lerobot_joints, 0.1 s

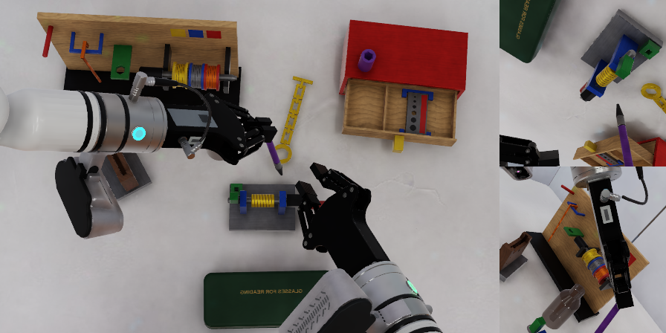R joints 5 105 -153 -112 -38 46 22, 351 -32 150, 78 40 -48, 62 -51 60, 21. L joints -34 -105 94 59 93 66 47, 410 27 145, 20 -80 -57, 80 47 -37, 7. Camera 157 26 916, 26 2 -96, 7 -100 0
{"right_j1.pos": 5.1, "right_j2.pos": 104.8, "right_j3.pos": -153.1, "right_j4.pos": -111.7, "right_j5.pos": -37.7, "right_j6.pos": 46.5, "right_j7.pos": 21.7, "right_grip.pos": 32, "left_j1.pos": -34.5, "left_j2.pos": -105.3, "left_j3.pos": 93.9, "left_j4.pos": 58.9, "left_j5.pos": 92.7, "left_j6.pos": 66.4, "left_j7.pos": 47.2, "left_grip.pos": 11}

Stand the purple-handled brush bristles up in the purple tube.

{"right_j1.pos": 5.1, "right_j2.pos": 104.8, "right_j3.pos": -153.1, "right_j4.pos": -111.7, "right_j5.pos": -37.7, "right_j6.pos": 46.5, "right_j7.pos": 21.7, "right_grip.pos": 30, "left_j1.pos": -34.6, "left_j2.pos": -105.9, "left_j3.pos": 93.6, "left_j4.pos": 56.9, "left_j5.pos": 91.8, "left_j6.pos": 66.7, "left_j7.pos": 48.6, "left_grip.pos": 0}
